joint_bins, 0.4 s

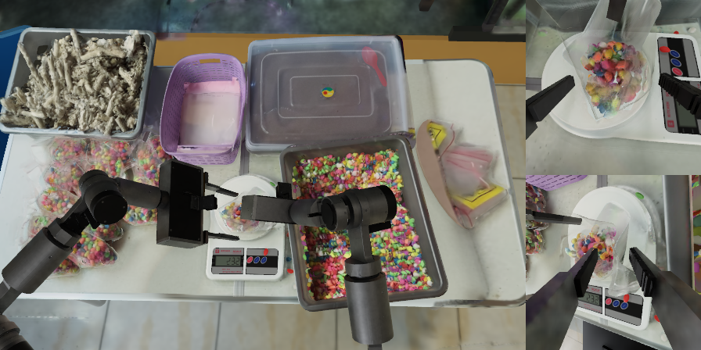R joints 136 -93 -100 -69 26 94 16, 492 -108 88, 25 40 -88, 7 -91 -40, 32. L joints -121 -107 126 -64 -34 69 46, 485 -34 60, 7 -64 -76, -99 -12 1, 92. Camera 239 -195 964, 35 11 -93, 8 -99 -8

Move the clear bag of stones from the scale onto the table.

128 128 128 130 128 125 127 88 128 126 128 132 128 125 129 255
